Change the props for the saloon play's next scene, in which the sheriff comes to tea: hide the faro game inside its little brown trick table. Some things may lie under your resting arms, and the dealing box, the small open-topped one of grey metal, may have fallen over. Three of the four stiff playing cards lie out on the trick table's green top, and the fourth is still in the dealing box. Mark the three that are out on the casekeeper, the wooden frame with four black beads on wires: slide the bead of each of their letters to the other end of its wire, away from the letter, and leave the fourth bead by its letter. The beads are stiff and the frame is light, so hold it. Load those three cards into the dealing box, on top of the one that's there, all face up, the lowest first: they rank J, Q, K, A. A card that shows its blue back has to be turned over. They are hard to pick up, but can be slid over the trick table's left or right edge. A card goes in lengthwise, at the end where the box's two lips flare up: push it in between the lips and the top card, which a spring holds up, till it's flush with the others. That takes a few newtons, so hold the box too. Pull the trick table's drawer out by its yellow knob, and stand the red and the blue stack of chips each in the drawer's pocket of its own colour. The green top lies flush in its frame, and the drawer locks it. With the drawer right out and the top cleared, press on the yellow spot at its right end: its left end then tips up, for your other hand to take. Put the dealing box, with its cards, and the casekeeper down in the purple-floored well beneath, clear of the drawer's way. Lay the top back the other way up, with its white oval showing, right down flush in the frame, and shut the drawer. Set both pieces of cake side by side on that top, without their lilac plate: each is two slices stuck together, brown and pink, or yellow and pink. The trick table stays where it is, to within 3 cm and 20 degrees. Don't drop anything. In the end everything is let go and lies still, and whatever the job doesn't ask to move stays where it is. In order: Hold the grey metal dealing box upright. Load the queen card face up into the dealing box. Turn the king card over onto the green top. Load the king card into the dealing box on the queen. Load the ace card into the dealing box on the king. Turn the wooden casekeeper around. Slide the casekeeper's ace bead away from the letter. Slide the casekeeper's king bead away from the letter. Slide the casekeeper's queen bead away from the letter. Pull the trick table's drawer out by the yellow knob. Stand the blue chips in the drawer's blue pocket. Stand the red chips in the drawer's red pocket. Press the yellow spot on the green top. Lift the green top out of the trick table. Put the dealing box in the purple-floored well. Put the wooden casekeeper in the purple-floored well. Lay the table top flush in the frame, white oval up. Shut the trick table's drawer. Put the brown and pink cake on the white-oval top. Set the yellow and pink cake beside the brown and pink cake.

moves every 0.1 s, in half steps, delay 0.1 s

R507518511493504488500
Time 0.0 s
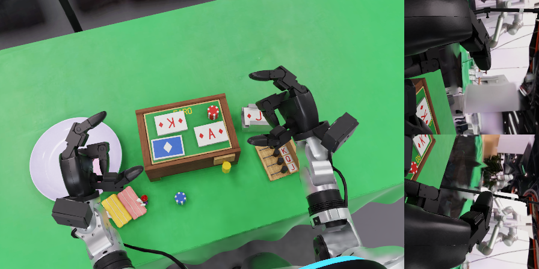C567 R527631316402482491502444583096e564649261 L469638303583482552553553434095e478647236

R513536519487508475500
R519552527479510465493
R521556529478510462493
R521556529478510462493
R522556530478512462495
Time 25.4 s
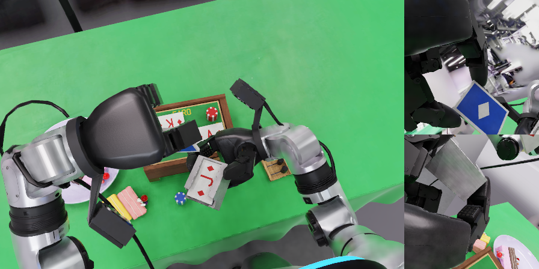C567 R509630289447459426418547532055e561644272 L494605294535575556407537508044e457618251

R522510504535528479490
R524514505535528479490
R523524507535528479490
R523528507535528479490
R523538507537528480490
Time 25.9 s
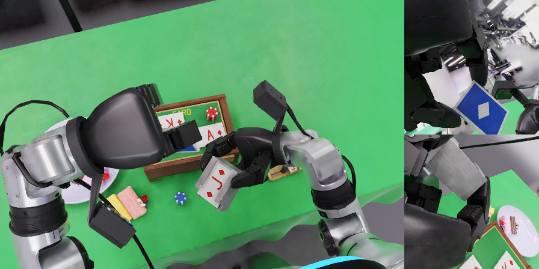C567 R513634288430485430433548557055e566646267 L494605294535575556407537508044e457618251

R522542509539528480490
R522552509540528479490
R521560508540526479490
R521566506538526478490
R521566506540526479490e529502438
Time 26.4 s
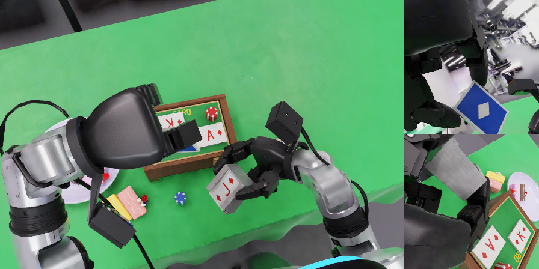C567 R518646288418510444452541578055e571649256 L494605294535575556407537508044e457618251

R521566506540526479490e525498437
R519562506539522480490
R512542508527516485490
R510538507522514488490
R511538505520512489490
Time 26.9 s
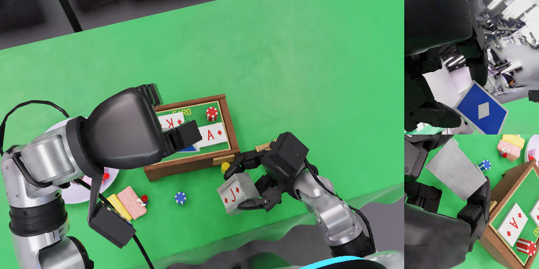C567 R521659288413532462469527591055e575649244 L494605294535575556407537508044e457618251

R514542502519512487490
R511534503518510489490
R506526502512506493490
R504522501508504494490
R504522501506502495490
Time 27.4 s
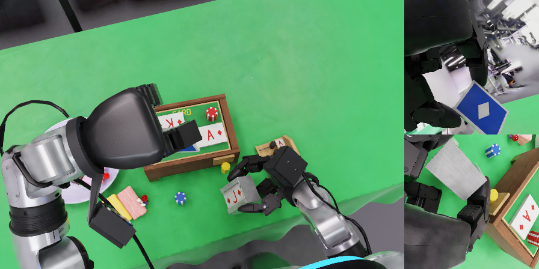C567 R522666288413539470477520595055e575648240 L494605294535575556407537508044e457618251

R504522499506502495490
R504522499
R504520499
R504514499
R502510499
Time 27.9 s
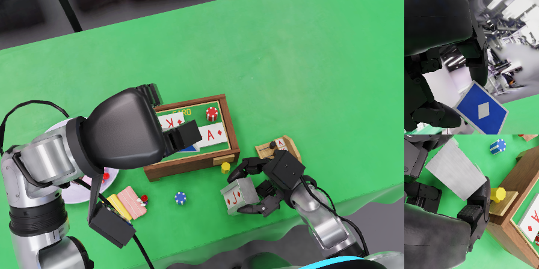C567 R523670288413540472477519596055e574649239 L494605294535575556407537508044e457618251

R502504499
R502504499
R502502499
R502502499
hold
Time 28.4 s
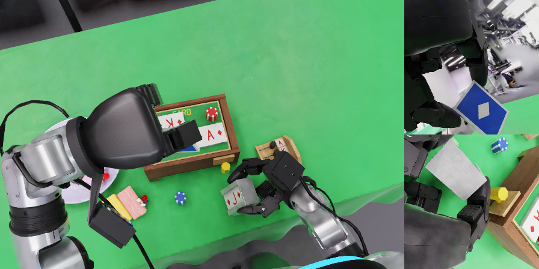C567 R523670288413541472478519596055e574649239 L494605294535575556407537508044e457618251

hold
hold
hold
hold
hold
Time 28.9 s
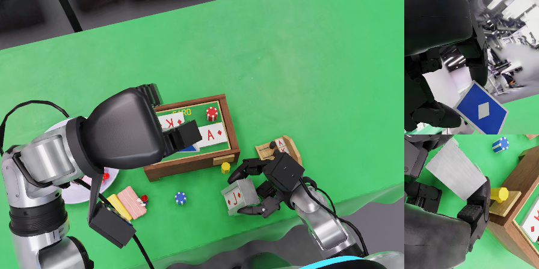C567 R523670288413542472478518596055e574648239 L494605294535575556407537508044e457618251

R500506500
R500510500
R502516499
R502518499
R501512498
R500508500
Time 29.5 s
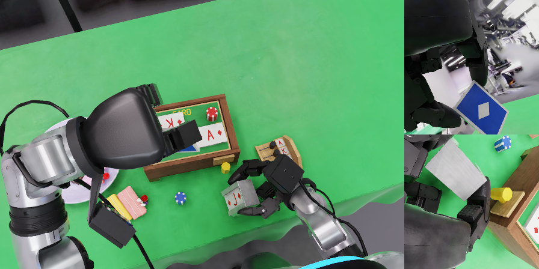C567 R523672288413542473478517596055e575648239 L494605294535575556407537508044e457618251

R510506501504498495490
R520506504506496487490
R527506506509494484490
R529508507510494482490
R531510509510496482490
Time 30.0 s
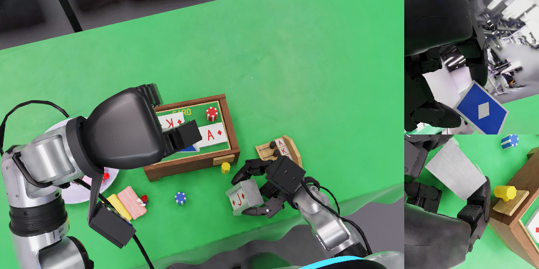C567 R525673288417548471475514596055e577648240 L494605294535575556407537508044e457618251

R534514510510498480490
R536520511511500478490
R540524512511502476490
R540530512511504476490
R540534512509506478490
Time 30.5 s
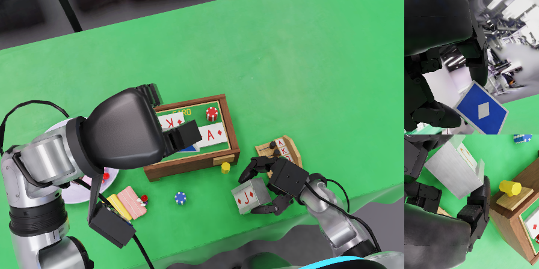C567 R530673289424559473471506595054e580646241 L494605294535575556407537508044e457618251

R531532507503506482490
R530532505501506484490
R529534502501506482490
R530536503501508482490
R527534500498508485490
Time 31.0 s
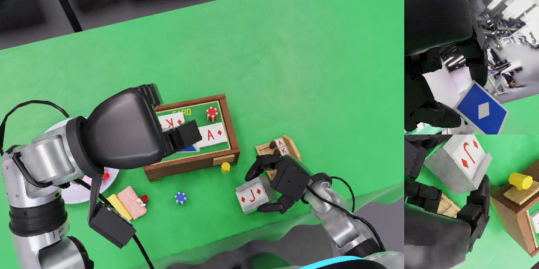C567 R533676291429567479471499596055e581645241 L494605294535575556407537508044e457618251

R522530496498504487490
R520528496500502487490
R517522499502502488490
R513518500500502492490
R511512499498502493490
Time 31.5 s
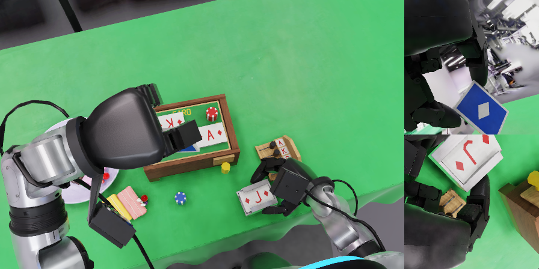C567 R536680291434573482473500596055e582645240 L494605294535575556407537508044e457618251

R511510499
R508508500
R508506500
R508506502
R506504502
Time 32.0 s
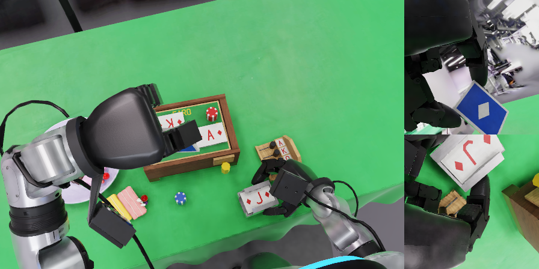C567 R537681291435574481473501596055e582645240 L494605294535575556407537508044e457618251

R504502501
hold
hold
hold
hold
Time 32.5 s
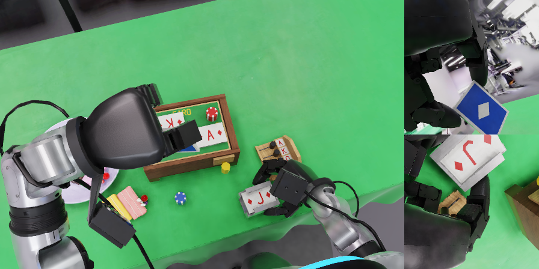C567 R537682291436574481474502596055e582645240 L494605294535575556407537508044e457618251

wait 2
R500500500502500501516
R500500500502500501516
R500500500500500500511
R500500500500500500508
R500500500500500500506
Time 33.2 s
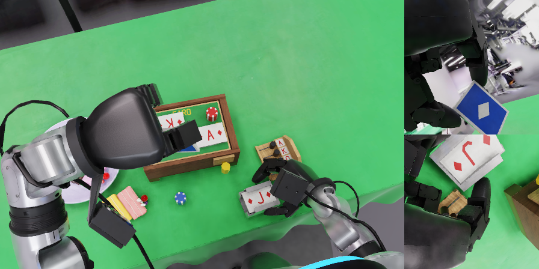C567 R537681291435574481474501596060e582645240 L494605294535575556407537508044e457618251

R500500500500500500506
R500500500500500500505
R500500500500500500505
R503500497500496500505
R508502494499492502505
R511502491499490502500
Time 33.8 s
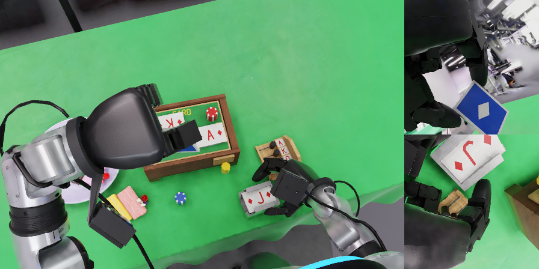C567 R538681291436575481472501596061e583645240 L494605294535575556407537508044e457618251

R513504491497490503500
R508502494498494501500
R503502497
R500498500499500502472
R500498500499500502472
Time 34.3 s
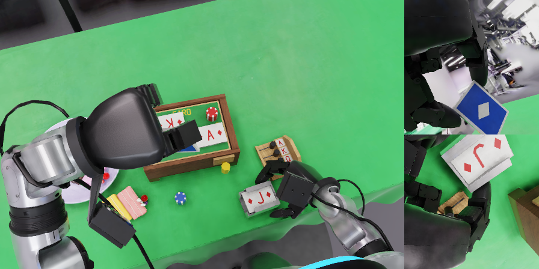C567 R540682290437575478467501595060e584644241 L494605294535575556407537508044e457618251

R500498500499500502481
R500500500499500502487
R500500500499500502487
R500500500499500502487
hold
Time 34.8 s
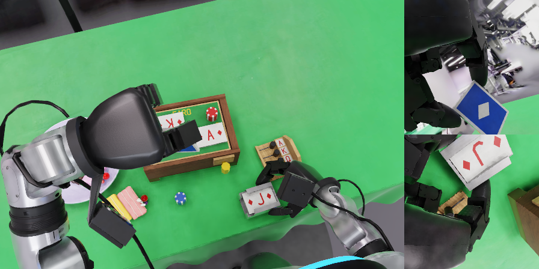C567 R540682290437574478467501595053e584643241 L494605294535575556407537508044e457618251

hold
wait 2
R500474500
R498448499
R492424500494496505490
R484414499487494509490
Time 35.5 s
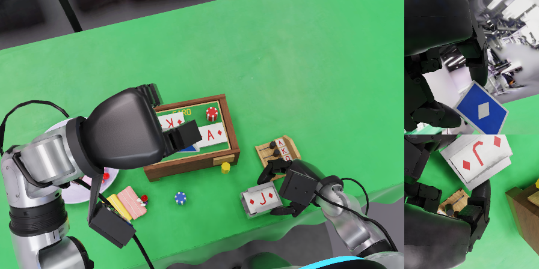C567 R540677289437574476467502594053e585643241 L494605294535575556407537508044e457618251

R476424497475490513490
R470436497470488518490
R468452497465486519490
R470458495463486518490
R471460493463486518490
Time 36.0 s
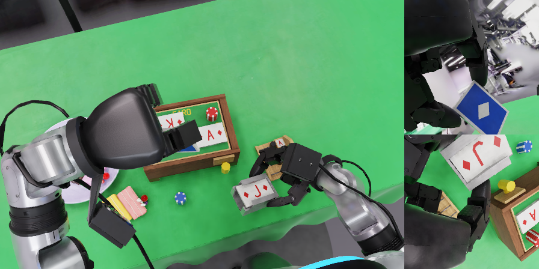C567 R534663289432559457458516589053e586643247 L494605294535575556407537508044e457618251

R469460493463484520490
R469462493463484520490
R468464495461484520490
R467468492459484519490
R467468492461484520490
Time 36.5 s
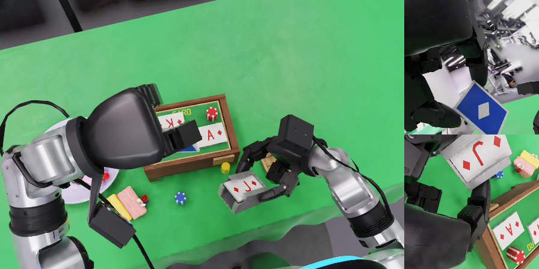C567 R528654289431535436445532577053e582644257 L494605294535575556407537508044e457618251

R467468492461484520490
R469468493461484518490
R468468495461484518490
R466470494461484518490
R466472494461484520490
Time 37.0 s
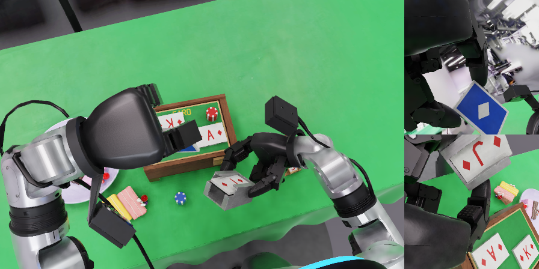C567 R521647288436505423432542560053e576644264 L494605294535575556407537508044e457618251

R467472492461482520490
R467472492461482520490
R466472494461482520490
R466472494461482520490
R466472494463482520490
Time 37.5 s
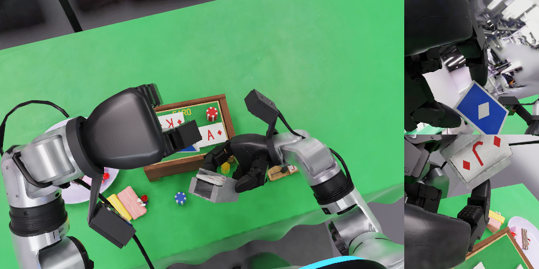C567 R515641288446473420420546539053e569645269 L494605294535575556407537508044e457618251

R467472492463482520490
R467470492463482520490
R466470494463480520490
R466470494463480520490
R471470506473484515490
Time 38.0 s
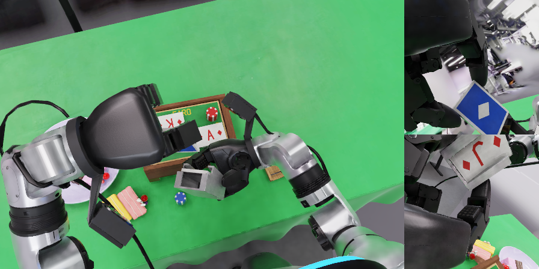C567 R508636288461445426410541517053e561644272 L494605294535575556407537508044e457618251

R480468519483490509490
R489476517492494506490
R494486507494496505490
R496490499499496504490
R495488496501496504490
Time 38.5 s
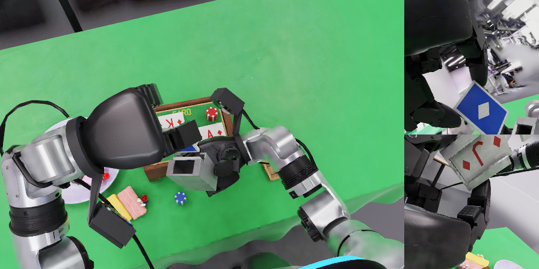C567 R505633290466436431408539509053e557643275 L494605294535575556407537508044e457618251

R494488498501496504490
R496488499
R497490497
R499496498
hold
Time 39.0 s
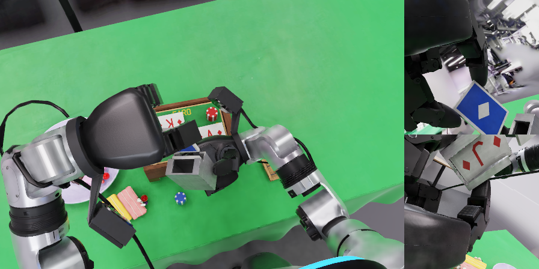C567 R505632290468435431408537508053e556642275 L494605294535575556407537508044e457618251

hold
hold
hold
L499508502
L501514502
L501520504502498499500
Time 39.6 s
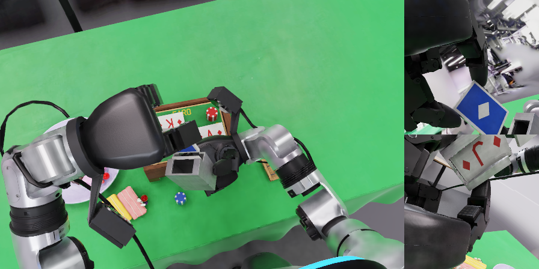C567 R505632290468435431407537508053e556642276 L494606294535575556408537508044e457618251

L503520505
L501512502
L501504502
hold
hold
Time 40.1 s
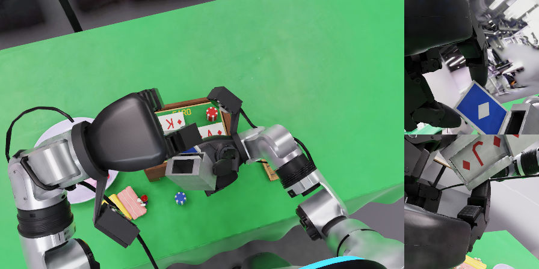C567 R505632290468435431407537508053e556642276 L494609295535575557408538507044e459621251

L500500492
L498500485
L500498485
L500496492
L501496496
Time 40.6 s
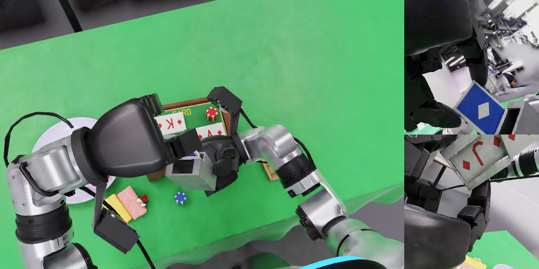C567 R505632290469435431407537508053e556642276 L494609294534575557407537507044e458622250

hold
hold
L502504499
L505510497
L504510499
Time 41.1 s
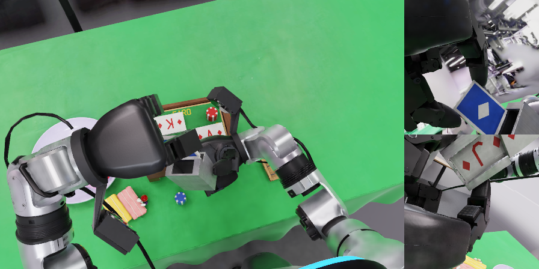C567 R505632290469435431407537508053e556642276 L494609293535574557408538507044e458622249

L504512499
L504516501
L504514501
L504508501
L502504501
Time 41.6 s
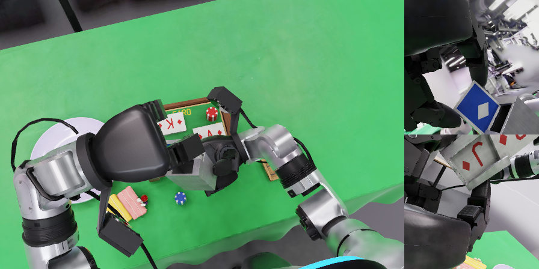C567 R505632290468435431407537508053e556642276 L495611293536574557408538507044e459624249

hold
hold
hold
hold
L502510501
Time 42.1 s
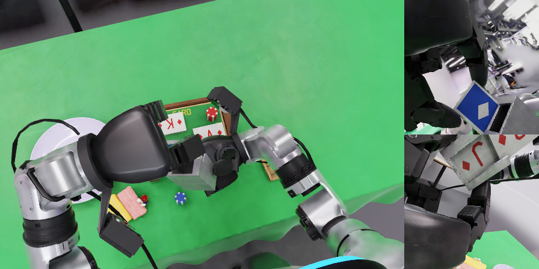C567 R505632290468435431407537508053e556642276 L495611293535574557408538508044e459625249

L507518498
L507522496498500501500
L508522494
L507522496
L507524496498502501500
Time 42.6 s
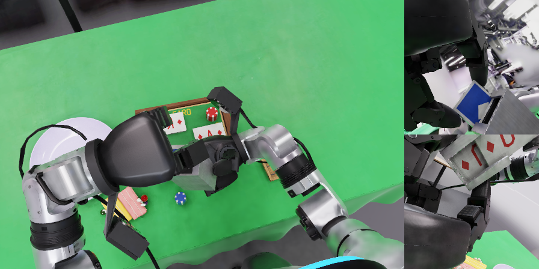C567 R505632290468435431407537508053e556642276 L497615292536575556408538507044e460627248

L505516497
L501508496
L501504498500500500518
L501504498500500500518
L501502498500500500510
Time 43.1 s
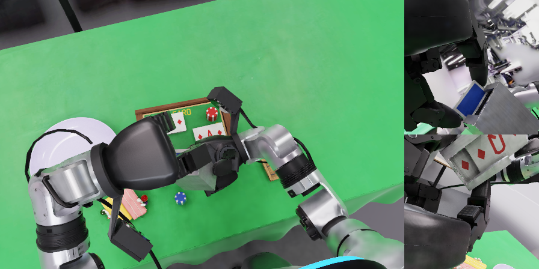C567 R505632290468435431407537508053e556642276 L498618292536575555408539507045e461629247

L501500498500502500509
L501500498500502500507
L500500500500500500506
L500498500500500500506
L500498500500500500506
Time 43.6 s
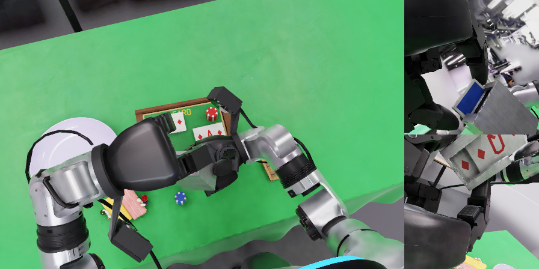C567 R505632290468435431407537508053e556642276 L497618292535575555408538507050e461629248

L494488507499500502505
L488478513501500504505
L482472518501500504505
L480474517499502504505
L486484511498502501505
L493494504498500501505
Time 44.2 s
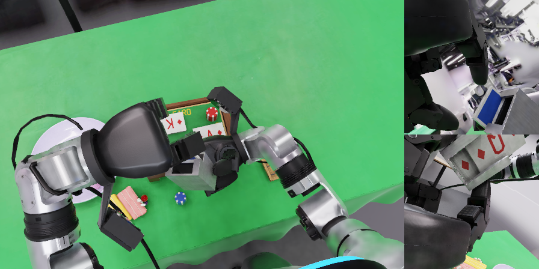C567 R505632290468435431407537508053e556642276 L495613295533576556407535508050e459624250

L498500499498500499460
L500498500500500500460
L500498500500500500467
L500498500500500500481
L500498500500500500492
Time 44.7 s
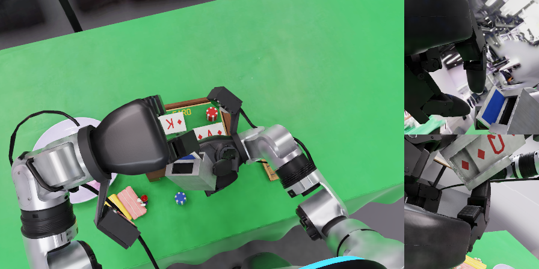C567 R505632290468435431407537508053e556642276 L494613295533576555407535508014e459622251

hold
hold
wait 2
L502510499
L507522498
L509526497
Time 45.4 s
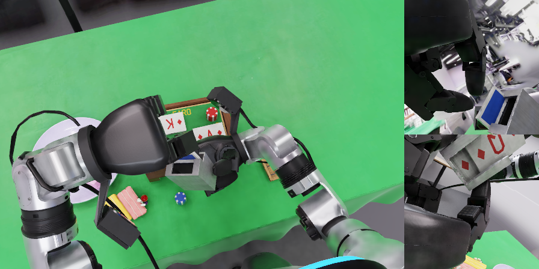C567 R505632290468435431407537508053e556642276 L494613295534576555407535508007e459623251

L507524496
L507520496
L505516497
L504514499
L505516497
